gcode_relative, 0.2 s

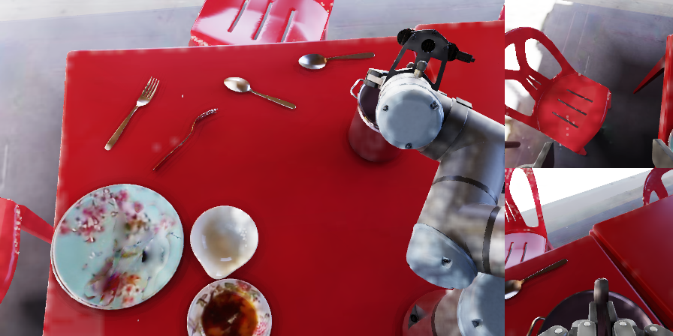R 403 -471 168, 54 -51 -67, -69 -73 0, 12. L 373 439 430, 47 -1 -88, 0 -100 1, 88. Camera 1 -5 875, 42 -19 -89, -35 -93 4

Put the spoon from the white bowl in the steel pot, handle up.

T1 G91 G1 X-2.4 Y2.5 Z-4.8 A-0.9 B-1.0 C0.0 S3.4
T2 G91 G1 X0.0 Y0.0 Z0.0 A0.0 B0.0 C0.0 S87.6
